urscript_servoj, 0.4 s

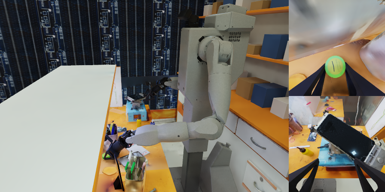R joints 39 -4 -4 136 -5 -46 0, 358 -252 191, 78 -1 -62, 0 -100 0, 89. L joints 8 28 -19 -80 23 35 9, 650 268 25, 66 -24 -71, -33 -94 1, 45. Camera 531 1234 752, -10 -93 -34, -99 11 0
servoj([0.6822, -0.0702, -0.0723, 2.3775, -0.0900, -0.7960, 0.0014]) # right
rq_move(3) # right
servoj([0.1381, 0.4941, -0.3290, -1.3897, 0.4095, 0.6071, 0.1562]) # left
rq_move(126) # left

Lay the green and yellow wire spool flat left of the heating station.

servoj([-0.0004, 0.6139, -0.2952, -1.6305, 0.4363, 0.6490, 0.2168]) # left
rq_move(143) # left
